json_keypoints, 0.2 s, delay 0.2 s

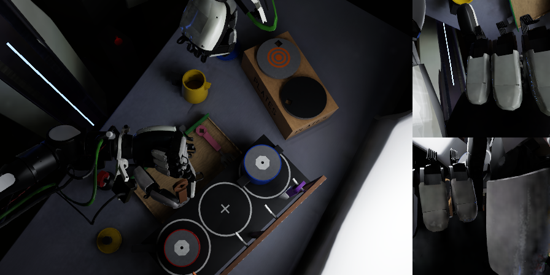R 466 -49 209, 83 -43 -36, -40 -90 16, 15, tips 45 91 67, 47 51 72, 22 74 7, 36 73 -8, 46 74 -26. L 330 272 202, -42 31 -85, -2 -94 -34, 35, tips 47 -99 66, 47 -37 70, 24 -71 8, 36 -69 -6, 50 -67 -21. Camera 542 -80 833, -16 23 -96, 82 58 0
{"right": {"points": [366.9, 2.1, 252.6, 473.2, -33.3, 206.1, 459.3, -65.0, 211.7], "thumb": [45.3, 91.4, 66.6], "index": [46.6, 51.1, 71.5], "middle": [22.2, 74.5, 7.1], "ring": [35.8, 73.3, -8.1], "little": [45.6, 73.8, -25.6]}, "left": {"points": [380.5, 234.1, 304.1, 329.8, 245.7, 192.4, 331.1, 297.9, 211.0], "thumb": [46.8, -99.0, 66.1], "index": [46.7, -37.1, 69.7], "middle": [23.8, -70.9, 7.8], "ring": [36.4, -69.4, -6.1], "little": [49.8, -66.7, -20.9]}}

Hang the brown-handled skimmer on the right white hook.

{"right": {"points": [425.2, 3.9, 267.7, 515.1, -29.7, 195.1, 506.9, -48.0, 196.2], "thumb": [45.3, 91.5, 66.6]}, "left": {"points": [381.3, 237.2, 303.3, 331.1, 246.9, 190.6, 332.0, 304.0, 211.6], "thumb": [46.8, -98.5, 66.0], "index": [46.7, -37.6, 69.6]}}
